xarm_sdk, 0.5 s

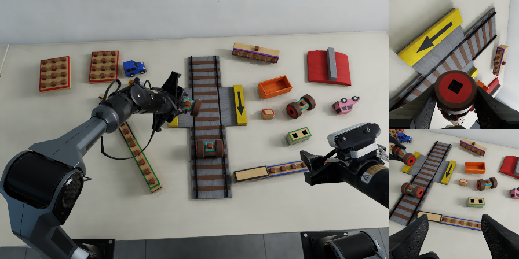R 193 -240 252, 68 23 -70, 32 -95 0, 76. L 402 67 120, 43 -47 -77, 69 -38 62, 51. Camera -25 34 827, 43 -1 -90, -3 -100 0
right.set_servo_cartesian([193.4, -240.4, 252.4, -179.8, -45.7, 18.7])
right.set_gripper_position(643)
left.set_servo_cartesian([401.8, 67.0, 119.5, 141.2, 8.9, 53.7])
left.set_gripper_position(437)

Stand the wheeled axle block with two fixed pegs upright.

right.set_servo_cartesian([193.3, -240.4, 252.5, -179.8, -45.7, 18.7])
right.set_gripper_position(647)
left.set_servo_cartesian([399.2, 105.8, 106.7, 150.8, 24.2, 71.9])
left.set_gripper_position(93)
